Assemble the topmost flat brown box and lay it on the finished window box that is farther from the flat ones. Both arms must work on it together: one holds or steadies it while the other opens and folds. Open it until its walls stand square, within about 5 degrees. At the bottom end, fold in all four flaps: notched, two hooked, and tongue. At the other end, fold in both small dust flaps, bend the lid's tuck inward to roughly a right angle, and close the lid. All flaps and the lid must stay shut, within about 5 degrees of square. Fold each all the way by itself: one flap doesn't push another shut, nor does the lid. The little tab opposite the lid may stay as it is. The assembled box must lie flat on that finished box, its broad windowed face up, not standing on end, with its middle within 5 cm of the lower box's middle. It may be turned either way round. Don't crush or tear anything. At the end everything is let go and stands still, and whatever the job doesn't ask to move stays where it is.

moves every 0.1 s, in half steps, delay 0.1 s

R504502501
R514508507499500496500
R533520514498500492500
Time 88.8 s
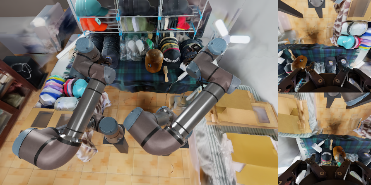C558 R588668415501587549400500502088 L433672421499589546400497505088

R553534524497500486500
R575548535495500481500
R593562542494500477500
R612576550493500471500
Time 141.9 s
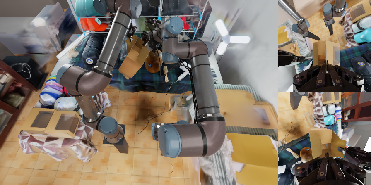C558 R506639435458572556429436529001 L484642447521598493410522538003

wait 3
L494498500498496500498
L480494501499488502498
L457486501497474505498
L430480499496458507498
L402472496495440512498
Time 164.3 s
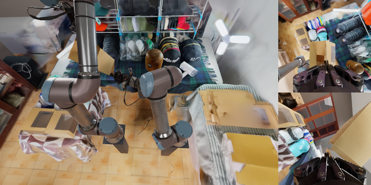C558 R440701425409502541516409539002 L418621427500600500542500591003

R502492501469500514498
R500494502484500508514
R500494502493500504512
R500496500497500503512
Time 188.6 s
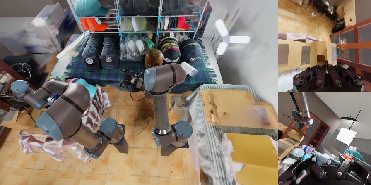C558 R452702423407496538534449579088 L288713356441581498419441503003

L538526496501500510498
L540524496501500510498
L543522497501500510498
L543520497501500510498
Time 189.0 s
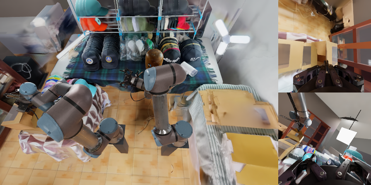C558 R452702423407496538534449579088 L293716356437578498422437503003

L543518497500500508498
L532514498500500506498
L531514498500500506498
L528514497
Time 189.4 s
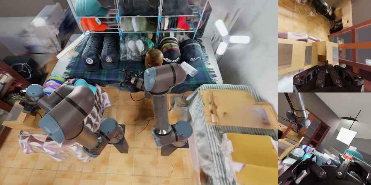C558 R452702423407496538534449579088 L297718356435576498424435503003

L528514497501500506498
L526514497501500506498
L526512497501498506498
L524512498
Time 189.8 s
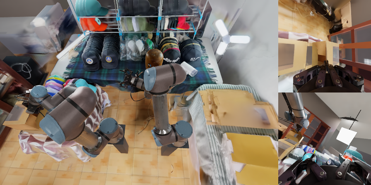C558 R452702423407496538534449579088 L300720355433575498425433503003

L520510499
L518508499501500504498
L516508498
L516508498499500504498
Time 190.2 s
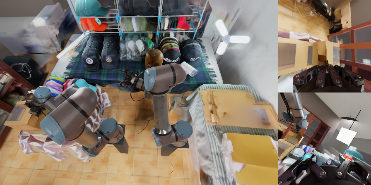C558 R452702423407496538534449579088 L303721356432574498426432503003

L514508498
L514508498
L512506497501500504498
L512506497
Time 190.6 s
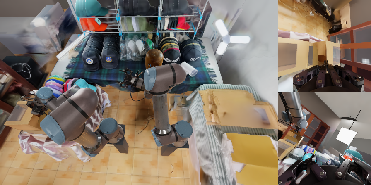C558 R452702423407496538534449579088 L304722356431573498427431503003

L510504498
L510504498
L510504498
L508504498
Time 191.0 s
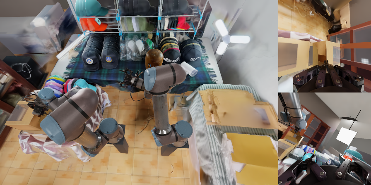C558 R452702423407496538534449579088 L306723355431572498428431503003

L508504498500500502498
L508504498
L508504498
L508504498500498502498
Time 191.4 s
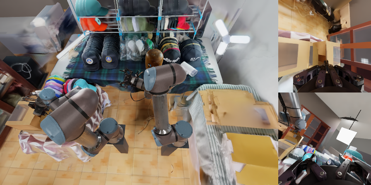C558 R452702423407496538534449579088 L306723355430572499428431503003

L508504498
L508504498501498504498
L508504498
L506502499
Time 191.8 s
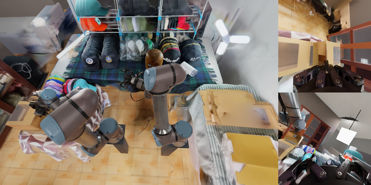C558 R452702423407496538534449579088 L307724355430571498429430503003

L506500499
hold
hold
hold
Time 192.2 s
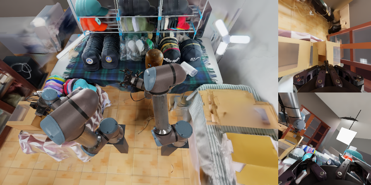C558 R452702423407496538534449579088 L308724355429571498429429502003

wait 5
L502506500
L508512500
L513518501
L516524500
L513520501
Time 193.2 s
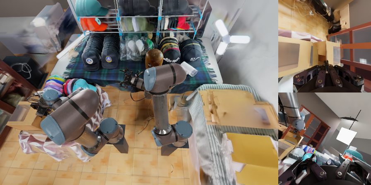C558 R452702423407496538534449579088 L309725355429570498430429502003

L508516500
L504510501498500499514
L502506501498500499513
L502504500498500499513
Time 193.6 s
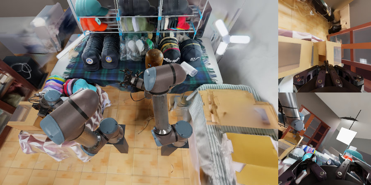C558 R452702423407496538534449579088 L310727355429570498430429502003

L502504500500502498513
hold
hold
hold
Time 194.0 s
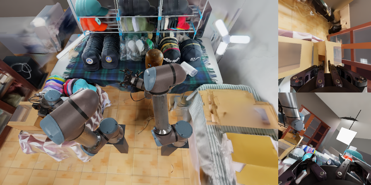C558 R452702423407496538534449579088 L310727355430571498429430503016

hold
hold
hold
hold
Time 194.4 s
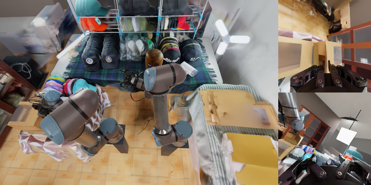C558 R452702423407496538534449579088 L310727355430571499429430503016

hold
L500500500500498500515
L500500500498498500515
L500500500498498500515
L500500500498500500515
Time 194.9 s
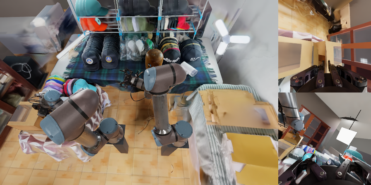C558 R452702423407496538534449579088 L310727355430571498429430503027

hold
hold
hold
hold
hold
